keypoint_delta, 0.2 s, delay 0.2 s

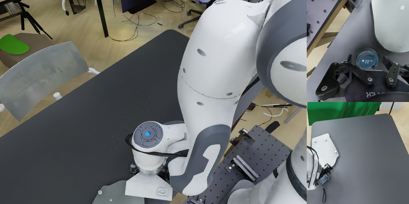R -12 762 209, -1 100 -2, -99 0 13, 87. Camera 781, 0 81 59, 100 0 0

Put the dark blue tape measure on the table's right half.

R500500499458499509544500498
